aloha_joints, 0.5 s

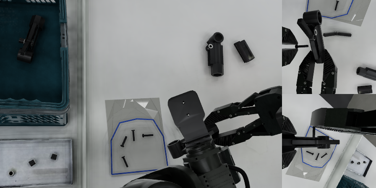R joints -34 -38 41 -70 8 -23 75, 419 -149 119, -13 62 -77, 88 43 19, 30. L joints -48 22 -82 -105 130 -8 64, 356 -126 147, 21 -40 -89, 25 -86 45, 7. Camera 295 193 846, 26 -25 -93, -6 -97 24
[-0.841, 0.390, -1.435, -1.830, 2.267, -0.142, 1.114, 0.07, -0.592, -0.657, 0.716, -1.218, 0.134, -0.410, 1.309, 0.28]

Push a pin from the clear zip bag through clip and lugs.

[-0.849, 0.397, -1.430, -1.815, 2.275, -0.127, 1.104, 0.00, -0.592, -0.657, 0.716, -1.218, 0.134, -0.410, 1.309, 0.00]
